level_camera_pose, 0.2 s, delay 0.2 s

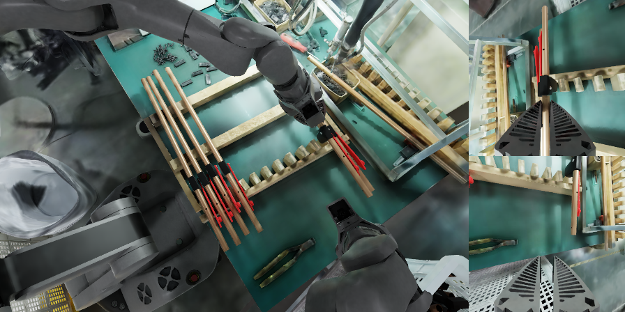R 281 680 20, 32 93 17, 82 -36 45, 26. L 231 735 332, 51 86 -4, -79 44 -42, 15. Camera 850, 0 96 29, 100 0 0
R570670255532593517582464545026 L558684333551586496421544458015

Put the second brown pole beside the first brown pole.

R570670255531593517582464545027 L557690334552585497422546458011
